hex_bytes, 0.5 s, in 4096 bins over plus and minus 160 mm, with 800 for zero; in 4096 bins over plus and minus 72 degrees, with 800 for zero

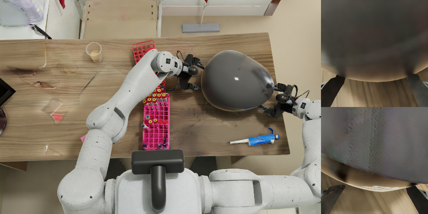R 439 1203 481, -58 63 52, 45 -29 85, 81. L 178 1183 563, 73 68 8, -20 31 -93, 82. Camera 1268, 0 94 34, 100 0 0

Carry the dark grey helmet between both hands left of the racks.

8127F68107FE80E8040008088078178018057FE000
